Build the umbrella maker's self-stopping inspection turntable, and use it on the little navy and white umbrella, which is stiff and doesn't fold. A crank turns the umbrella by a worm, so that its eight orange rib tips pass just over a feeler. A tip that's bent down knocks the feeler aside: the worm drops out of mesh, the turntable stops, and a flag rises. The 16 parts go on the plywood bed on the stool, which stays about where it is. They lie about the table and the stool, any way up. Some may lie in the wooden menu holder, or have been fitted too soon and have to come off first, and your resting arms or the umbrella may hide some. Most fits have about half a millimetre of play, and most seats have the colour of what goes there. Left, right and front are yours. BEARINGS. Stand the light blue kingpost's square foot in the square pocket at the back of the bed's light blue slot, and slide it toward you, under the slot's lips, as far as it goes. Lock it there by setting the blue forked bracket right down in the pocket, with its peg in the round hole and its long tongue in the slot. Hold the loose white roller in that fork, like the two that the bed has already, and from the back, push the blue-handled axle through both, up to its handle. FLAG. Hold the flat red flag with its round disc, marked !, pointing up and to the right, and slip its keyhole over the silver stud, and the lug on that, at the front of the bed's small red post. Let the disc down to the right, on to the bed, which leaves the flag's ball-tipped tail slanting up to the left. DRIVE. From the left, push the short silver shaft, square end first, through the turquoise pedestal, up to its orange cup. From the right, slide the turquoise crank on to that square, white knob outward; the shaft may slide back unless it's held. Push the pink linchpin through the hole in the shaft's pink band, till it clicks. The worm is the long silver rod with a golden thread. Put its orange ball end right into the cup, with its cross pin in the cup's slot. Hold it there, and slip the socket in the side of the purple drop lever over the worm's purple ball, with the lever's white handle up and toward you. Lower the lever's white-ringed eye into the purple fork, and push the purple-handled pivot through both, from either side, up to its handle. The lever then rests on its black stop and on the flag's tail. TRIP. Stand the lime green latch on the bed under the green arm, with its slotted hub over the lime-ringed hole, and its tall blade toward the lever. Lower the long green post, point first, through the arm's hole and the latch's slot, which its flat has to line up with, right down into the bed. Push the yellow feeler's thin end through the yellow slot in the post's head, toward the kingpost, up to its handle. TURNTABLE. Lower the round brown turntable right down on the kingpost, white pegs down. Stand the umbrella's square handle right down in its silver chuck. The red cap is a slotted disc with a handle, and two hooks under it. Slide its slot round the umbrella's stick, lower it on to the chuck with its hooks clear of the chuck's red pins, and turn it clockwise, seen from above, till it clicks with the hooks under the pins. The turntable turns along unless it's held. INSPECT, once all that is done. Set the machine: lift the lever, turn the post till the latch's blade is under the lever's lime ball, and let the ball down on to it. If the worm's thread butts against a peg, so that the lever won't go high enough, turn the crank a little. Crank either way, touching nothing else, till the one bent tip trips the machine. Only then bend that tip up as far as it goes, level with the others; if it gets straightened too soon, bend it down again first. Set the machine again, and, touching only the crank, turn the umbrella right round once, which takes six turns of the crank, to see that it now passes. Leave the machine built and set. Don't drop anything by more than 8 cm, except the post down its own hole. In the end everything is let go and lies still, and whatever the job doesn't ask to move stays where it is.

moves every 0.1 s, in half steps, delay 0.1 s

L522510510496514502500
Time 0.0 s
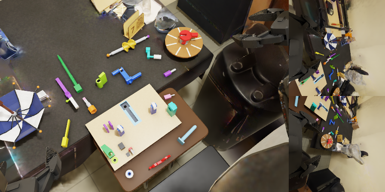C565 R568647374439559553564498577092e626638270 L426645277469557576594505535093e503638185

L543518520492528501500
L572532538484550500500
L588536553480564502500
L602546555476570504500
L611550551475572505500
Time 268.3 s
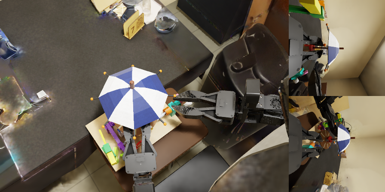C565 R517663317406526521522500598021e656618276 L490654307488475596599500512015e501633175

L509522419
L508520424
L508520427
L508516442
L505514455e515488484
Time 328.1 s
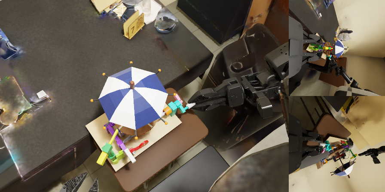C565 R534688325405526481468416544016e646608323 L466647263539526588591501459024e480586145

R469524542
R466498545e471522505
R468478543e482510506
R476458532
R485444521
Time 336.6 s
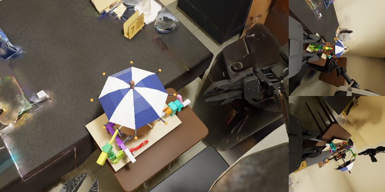C565 R548686331406526481468416544025e650605321 L466647263539526588591501459024e480586145

hold
hold
hold
hold
hold
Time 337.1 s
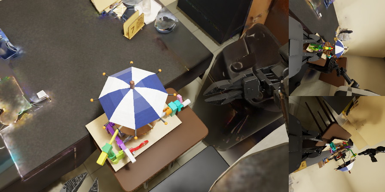C565 R548686331406526481468416544025e650605321 L466647263539526588591501459024e480586145

done
